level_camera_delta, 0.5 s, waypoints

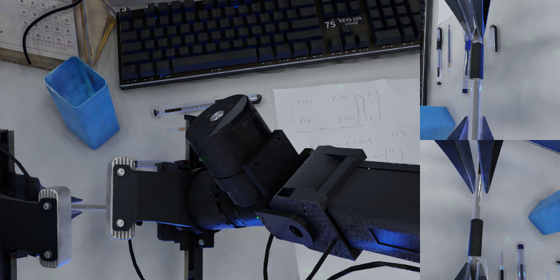R -101 615 293, -72 65 26, 2 -35 94, 7. L -189 620 297, 67 62 40, -3 57 -82, 10. Camera 715, -5 85 52, 100 6 0

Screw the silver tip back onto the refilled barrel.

R500497502455501504493 L502497500534501498490
